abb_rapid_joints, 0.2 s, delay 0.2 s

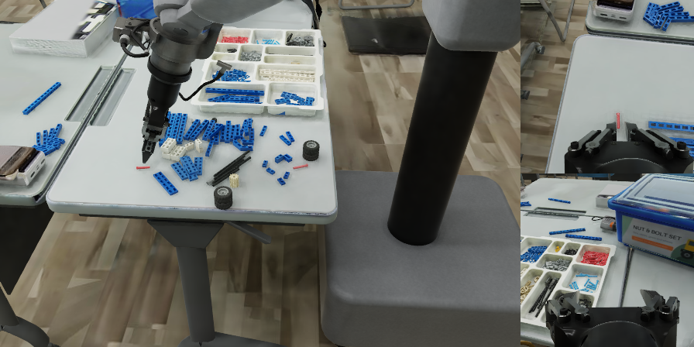R joints -125 68 70 136 31 -27 -25, 290 -334 122, 78 19 -60, 23 -97 -1, 88. L joints 148 47 -88 -88 -144 19 -46, 576 253 26, 34 5 -94, 15 -99 0, 12. Camera 326 934 568, 5 -77 -64, -100 -7 0
T_ROB_R: MoveAbsJ [-125.0,67.8,69.9,135.5,30.6,-27.0,-24.8], vmax, fine, tool0;
T_ROB_R: g_MoveTo 87.8;
T_ROB_L: MoveAbsJ [148.3,46.7,-88.3,-88.1,-144.3,19.1,-45.5], vmax, fine, tool0;
T_ROB_L: g_MoveTo 12.0;

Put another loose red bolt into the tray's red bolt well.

T_ROB_L: MoveAbsJ [149.3,47.5,-88.2,-86.5,-143.7,19.2,-44.5], vmax, fine, tool0;
T_ROB_L: g_MoveTo 12.3;
